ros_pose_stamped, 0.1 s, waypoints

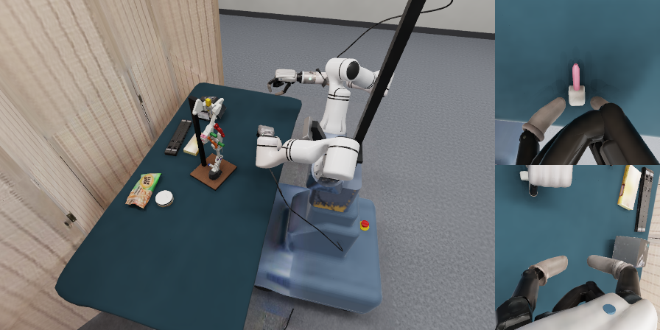R 284 -375 238, 48 30 -82, 84 9 53, 23, tips 14 95 118, 4 119 150, -8 77 94, -25 82 78, -43 76 77. L 270 -218 25, -34 -6 -94, 16 -99 0, 27, tips 19 95 117, 44 119 142, 34 76 79, 51 74 70, 61 81 51. Camera 133 785 1053, 15 -63 -76, -97 -24 0
right_pose: {position: {x: 0.2836, y: -0.3748, z: 0.2384}, orientation: {x: 0.611, y: 0.733, z: 0.284, w: 0.091}}
right_gripper: {position: 0.0232}
right_thumb: {thumb_x: 0.0138, thumb_y: 0.0951, thumb_z: 0.1179}
right_index: {index_x: 0.0045, index_y: 0.1191, index_z: 0.1497}
right_middle: {middle_x: -0.0080, middle_y: 0.0774, middle_z: 0.0938}
right_ring: {ring_x: -0.0247, ring_y: 0.0816, ring_z: 0.0775}
right_little: {little_x: -0.0432, little_y: 0.0756, little_z: 0.0771}
left_pose: {position: {x: 0.2696, y: -0.2175, z: 0.0250}, orientation: {x: 0.981, y: 0.079, z: -0.174, w: 0.015}}
left_gripper: {position: 0.0273}
left_thumb: {thumb_x: 0.0190, thumb_y: 0.0947, thumb_z: 0.1171}
left_index: {index_x: 0.0444, index_y: 0.1188, index_z: 0.1417}
left_middle: {middle_x: 0.0342, middle_y: 0.0756, middle_z: 0.0787}
left_ring: {ring_x: 0.0510, ring_y: 0.0744, ring_z: 0.0698}
left_little: {little_x: 0.0608, little_y: 0.0805, little_z: 0.0513}

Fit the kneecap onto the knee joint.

right_pose: {position: {x: 0.2838, y: -0.3744, z: 0.2381}, orientation: {x: 0.611, y: 0.733, z: 0.284, w: 0.091}}
right_gripper: {position: 0.0308}
right_thumb: {thumb_x: 0.0139, thumb_y: 0.0954, thumb_z: 0.1170}
right_index: {index_x: 0.0045, index_y: 0.1182, index_z: 0.1494}
right_little: {little_x: -0.0432, little_y: 0.0756, little_z: 0.0770}
left_pose: {position: {x: 0.2662, y: -0.2182, z: 0.0162}, orientation: {x: 0.982, y: 0.072, z: -0.175, w: 0.018}}
left_gripper: {position: 0.0342}
left_thumb: {thumb_x: 0.0187, thumb_y: 0.0950, thumb_z: 0.1165}
left_index: {index_x: 0.0443, index_y: 0.1180, index_z: 0.1415}
left_middle: {middle_x: 0.0342, middle_y: 0.0756, middle_z: 0.0786}
